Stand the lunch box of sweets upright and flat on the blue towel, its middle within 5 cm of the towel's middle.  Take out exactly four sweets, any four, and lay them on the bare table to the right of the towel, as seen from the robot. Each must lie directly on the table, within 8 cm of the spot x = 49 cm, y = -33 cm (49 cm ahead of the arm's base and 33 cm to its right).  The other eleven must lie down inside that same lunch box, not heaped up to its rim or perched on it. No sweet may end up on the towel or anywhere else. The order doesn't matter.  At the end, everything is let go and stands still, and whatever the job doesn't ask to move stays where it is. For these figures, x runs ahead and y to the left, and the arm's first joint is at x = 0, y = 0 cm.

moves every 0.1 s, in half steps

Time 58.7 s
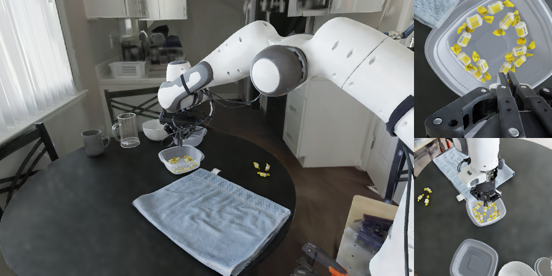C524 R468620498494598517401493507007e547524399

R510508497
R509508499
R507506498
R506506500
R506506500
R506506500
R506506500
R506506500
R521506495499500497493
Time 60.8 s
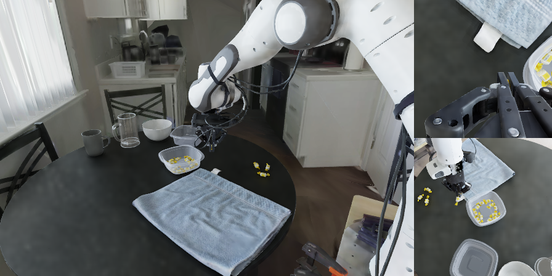C524 R503622488501600508401500513007e559500395

R571498472493506506493
R573498473493506506493
R582498472493508506493
R566498479495506507493
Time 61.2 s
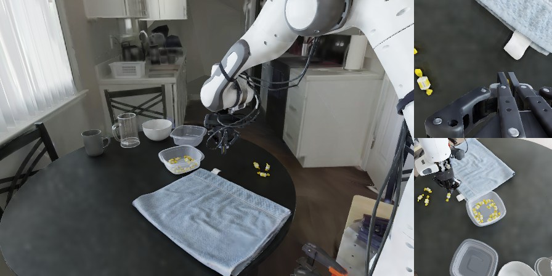C524 R515623484502600505401501515007e564495393

R569498478493508506493
R572500477494508504493
R581502476492508503493
R562502484494508504493
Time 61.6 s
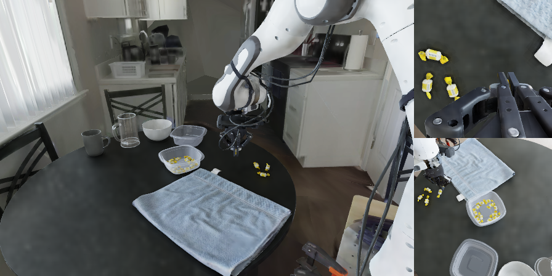C524 R527624479503600501402503518007e568491392

R547528491497506507493
R532552495499504508493
R525576497500504506493
R512588503500504506493
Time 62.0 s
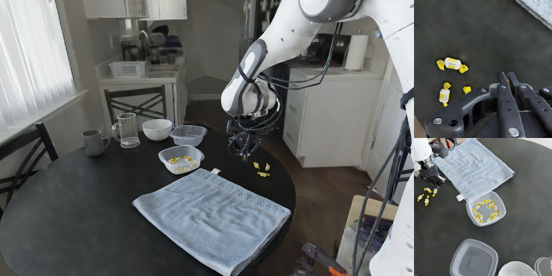C524 R535630476503600499402503519007e570490393

R498594510502504507493
R489580517502504507493
R487566521502504505493
R486544525502504505493
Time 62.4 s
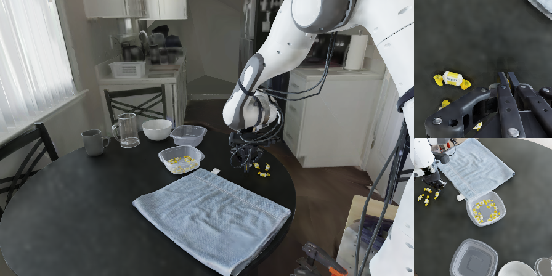C524 R536639475503600499402503519007e568494396

R483528526502504507493
R483516528502504507529
R483510528500504506529
R483494526500504506528
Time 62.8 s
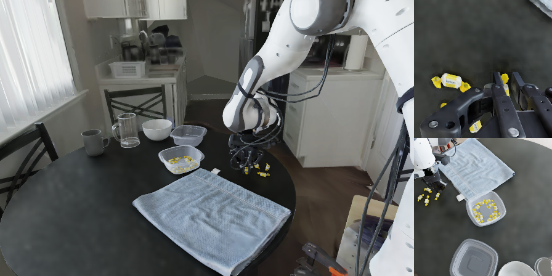C524 R536641475503600500402503519022e567495396

R487478523500504506518
R486434518500504506509
R489394513500504506500
R476380516498502506500
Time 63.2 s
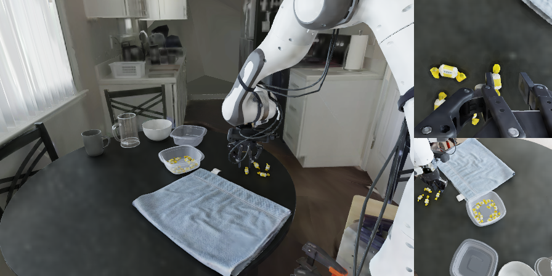C524 R534633476501600501402500519036e569492394

R468382522499498504500
R453414531502482505500
R440446543506466507500
R427476553505460509500
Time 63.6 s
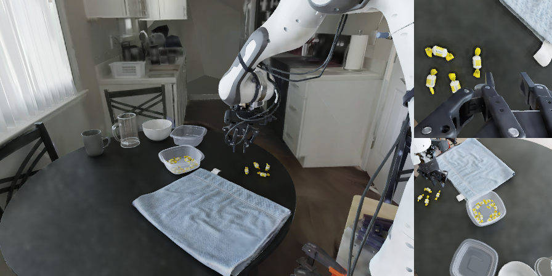C524 R527618479497600503400496509036e572487390

R420496561503460510500
R420506567503464510500
R416514576503466510510
R412516581502466512510
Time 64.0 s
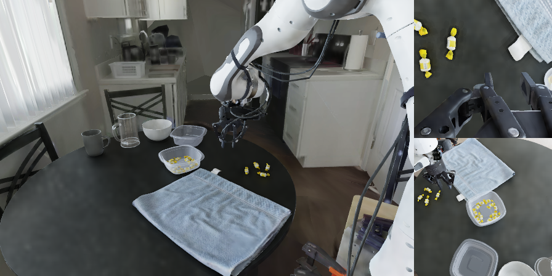C524 R516616484492600504401493488043e570490393

R411518579500466511508
R408516580499466513500
R405516581499464513500
R408516580499466514500
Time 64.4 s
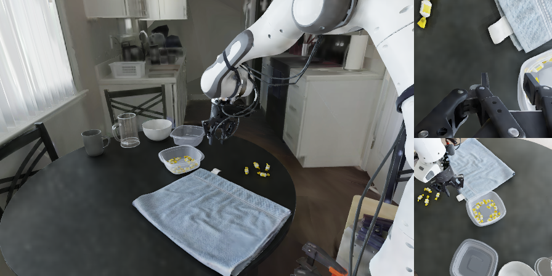C524 R505616491487599504405489469047e568497399

R413516577497468514500
R422518572497472512500
R430516567497476512500
R440516560498482510500
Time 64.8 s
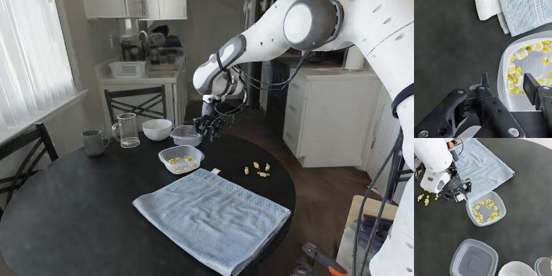C524 R495616498483598501412485455047e566506404

R449516553496486509500
R461516545497490507500
R467514541497490507500
R472514538497492507500
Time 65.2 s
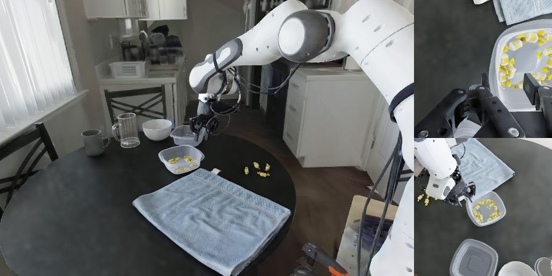C524 R490616501481598499415483450047e565512407

R473512536497492507500
R475512535497494507500
R476514533498494506500
R479514532498494506500
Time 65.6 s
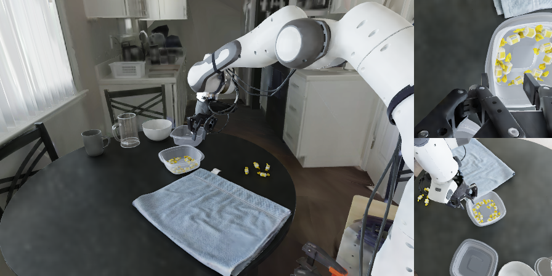C524 R487616503479598498418482446047e564516409

R483514528498496506500
R488514525
R491514522
R494512519
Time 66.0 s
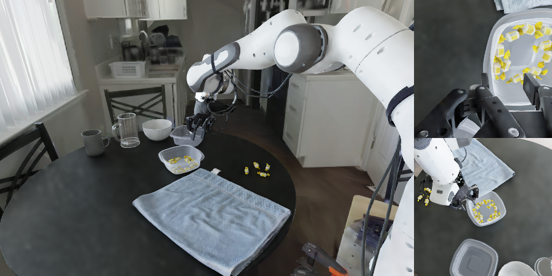C524 R486617504479598498419481445047e563518410

R495512517
R495510517
R495510517
R495512517
R497512518
R498512516
R498512516
R494524519499502504500
R493536523499504504500
R491556529497506503500
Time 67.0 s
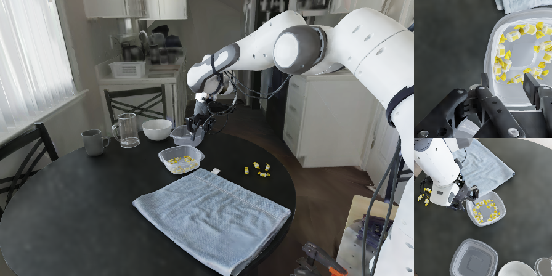C524 R486618504479598497419481445047e563520410

R489572534497508503500
R489574534497508503500
R490572530497508503500
R492564527499508502500
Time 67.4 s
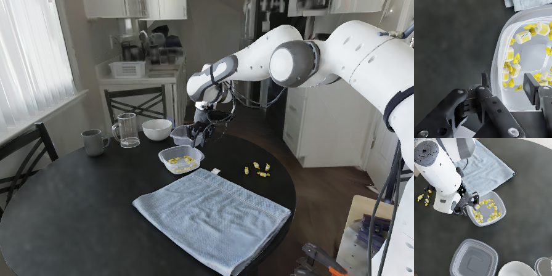C524 R486627506479598496418480446047e562527412

R493558523499506502500
R492550520499506502500
R492546520501506503500
R492536520501506503460
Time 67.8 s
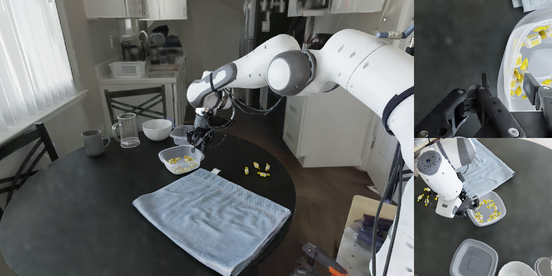C524 R486633506479598496418480446045e562532413

R492526520501506503460
R492518520501506503460
R492514520501506503467
R493512517501506503477
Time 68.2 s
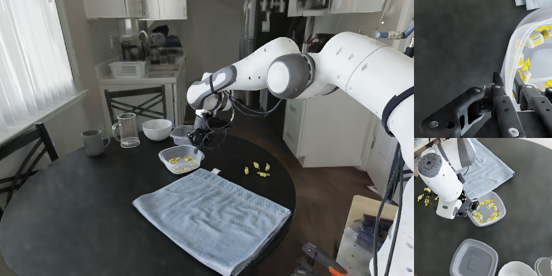C524 R486634507479598496418480446017e561534413

R494512515501506503483
R494512515501506503483
R494512515501506503483
R494512515501506503490
R494512515501506503490
R494512515501506503490
R494512515
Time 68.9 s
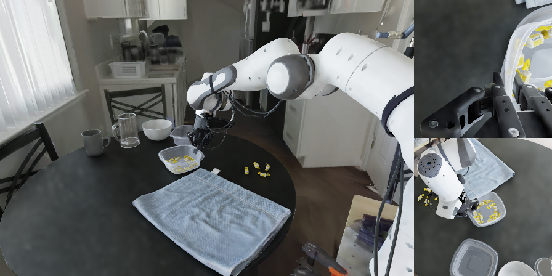C524 R485634507479598496417480447017e561535413

R497498507
R503484499
R508462490
R513440484
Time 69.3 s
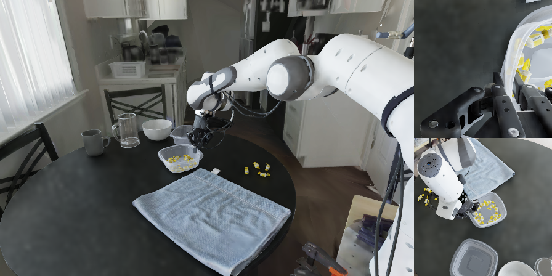C524 R484633508478597497417480448017e561534413

R516428476
R520422471
R519440473
R520460476
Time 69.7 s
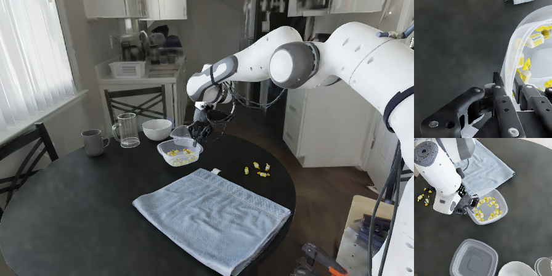C524 R485625507478597498417480448017e562527412

R517478479
R516486483
R512488485
R511484487
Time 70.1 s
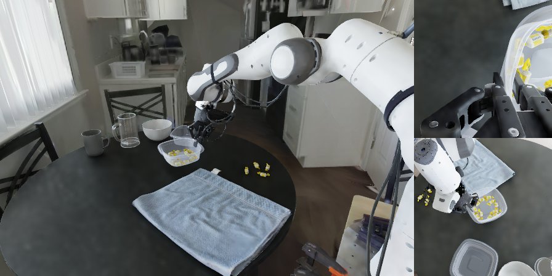C524 R486625506478598497417480448017e563525412

R511482489
R511484489
R509490488
R509494488
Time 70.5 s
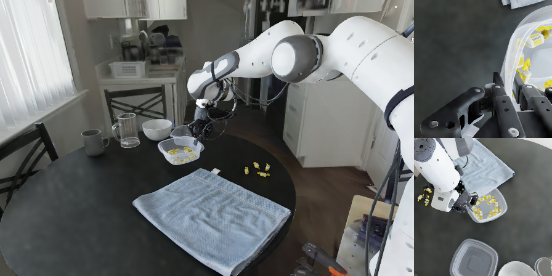C524 R486623506478597498417480448017e563524411

R509496488
R509496488
R508496490
R505496493
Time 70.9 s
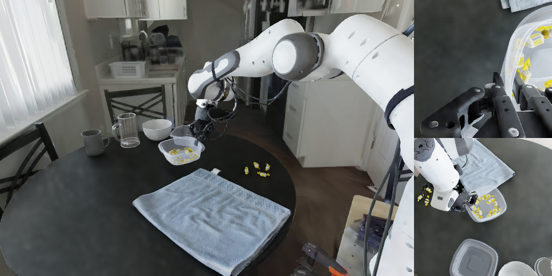C524 R487623505478598497417480448017e563523411

R504496495
R501498496
R501498496
hold
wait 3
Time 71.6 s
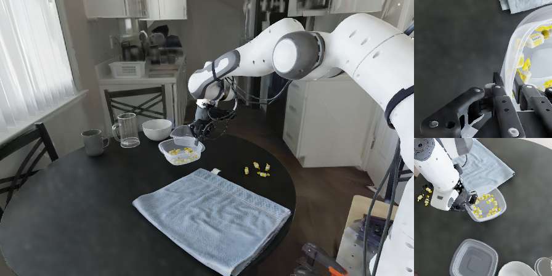C524 R487623505478598497417480448017e564522411

R506498485
R512498470
R520498444
R529496421
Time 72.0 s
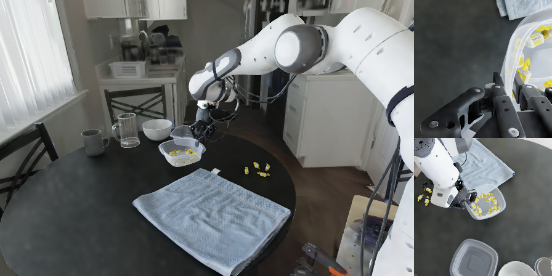C524 R488624501478597498417480448017e564517410

R535494411
R542490400
R545488397
R547488394
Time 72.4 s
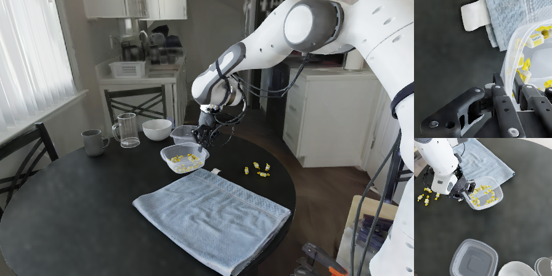C524 R492624489479598498417481448017e567506405

R537490418
R537490418
R537490418
R539490412
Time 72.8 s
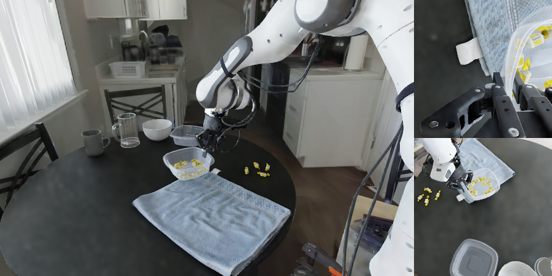C524 R497624476479598497416481449017e570496399

R532490431
R533488429
R533488427
R536488420
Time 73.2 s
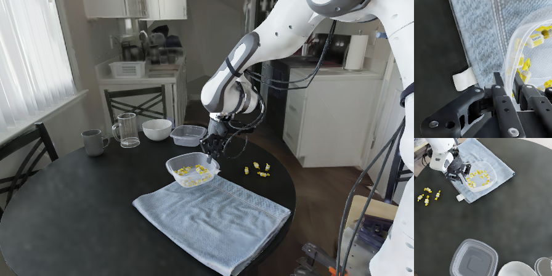C524 R501624464479598497416481449017e572489394

R529488438
R530486436
R529486432
R533488423
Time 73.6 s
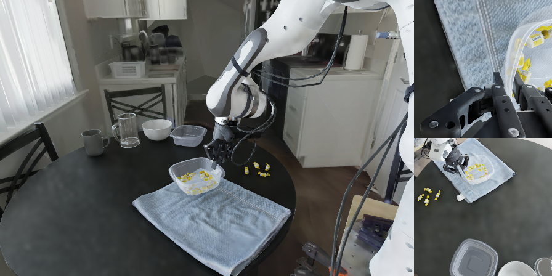C524 R506624453479598497416481449017e575484388

R526488441
R526486439
R527486438
R531486428
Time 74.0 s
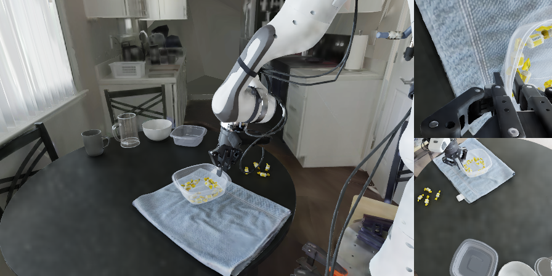C524 R510624441479598496416481449017e577479383

R530496430
R527506438
R517524464
R507542488
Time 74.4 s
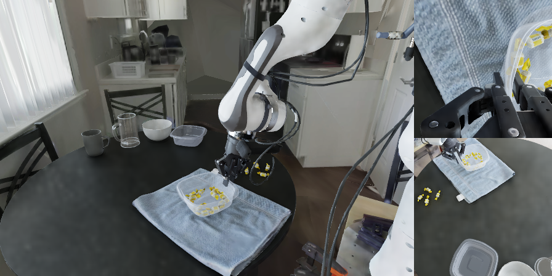C524 R515626430480598497416481449017e579477379

R499538508
R491536518
R485530522
R482526523
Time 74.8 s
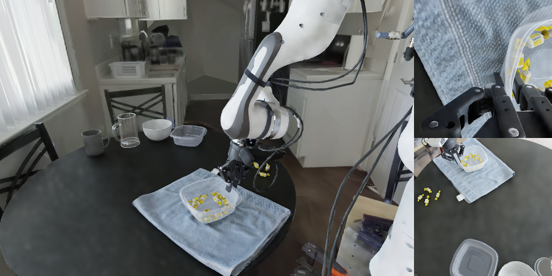C524 R517630429480598497416481448017e578478381

R480518522498500506531
R479514522498500506531
R478510523500500506531
R477508525500500506521
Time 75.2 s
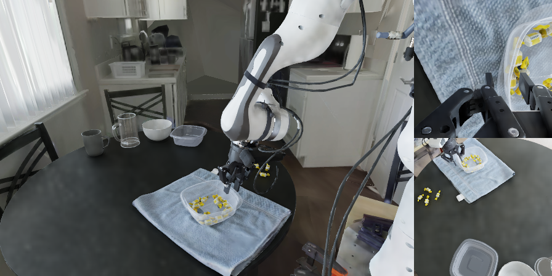C524 R517631429480598497416481449041e578478381

R478508523500500504512
R480510524
R480510522
R480510522
R480510522
R480510522
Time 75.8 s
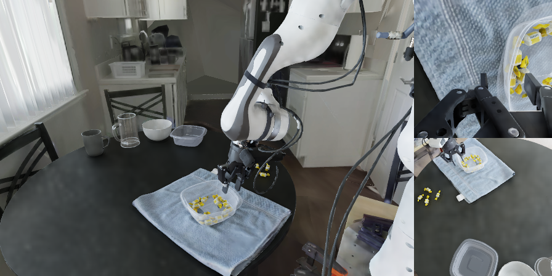C524 R516631429479598497416481448049e578478382

R480510522
R481510520
R485510516
R496496509
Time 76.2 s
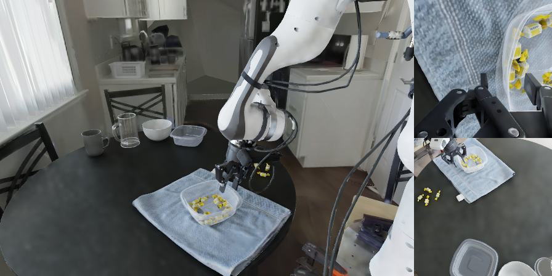C524 R514632431478598497417480449049e577480383

R505482504
R518452498
R530426495
R534396490
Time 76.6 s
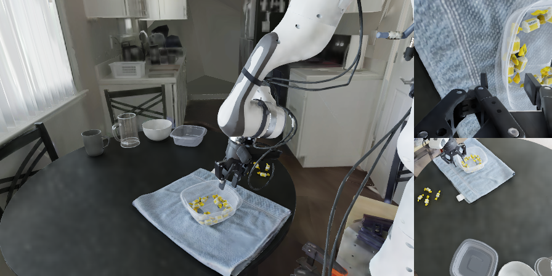C524 R514628432477597498417479449049e579478381

R539376483
R533364481498498499540
R530362480499500497540
R528386479499502497537
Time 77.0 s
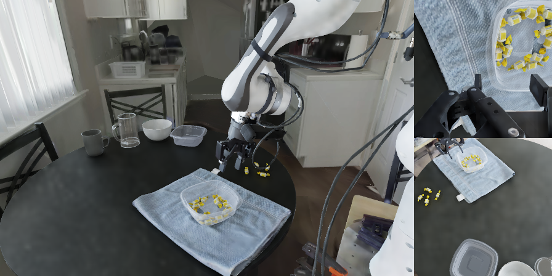C524 R515611432476597497418478447066e585471369

R527414481497502497528
R529450481498504495518
R528474483498504495509
R526488484498504495500
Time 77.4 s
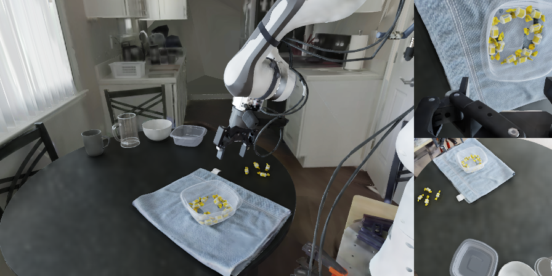C524 R516603432476597498418478447088e589468362

R525494486498504495500
R522492489498504495500
R521490491498504495500
R519490490497504497500
R519490490497504497500
R519490490
R519490490
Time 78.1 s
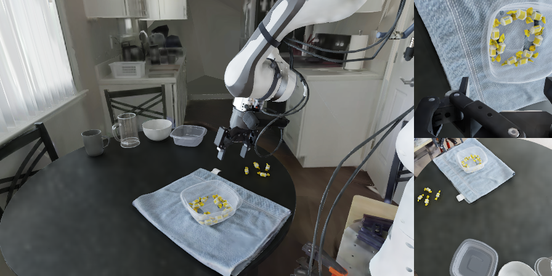C524 R516604431476597497418478447088e589468362

R519490490
R516490491
R513490494
R509494495
